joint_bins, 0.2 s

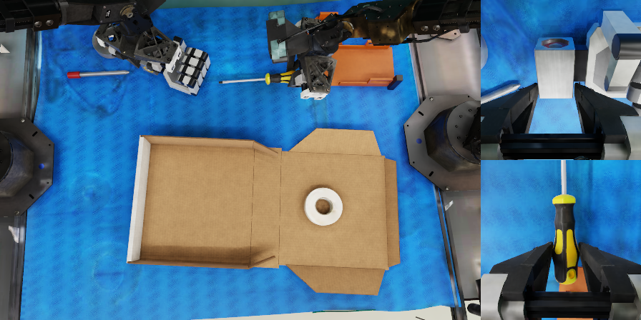R joints -31 5 38 21 31 -49, 156 -136 38, 0 35 -94, 100 1 1, 25. L joints 33 11 23 0 58 -32, 195 165 46, -2 3 -100, -42 -91 -2, 34. Camera -170 -7 771, 20 -1 -98, -6 -100 0

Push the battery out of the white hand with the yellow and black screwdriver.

128 129 127 129 128 127 0 126 129 127 128 128 97 0
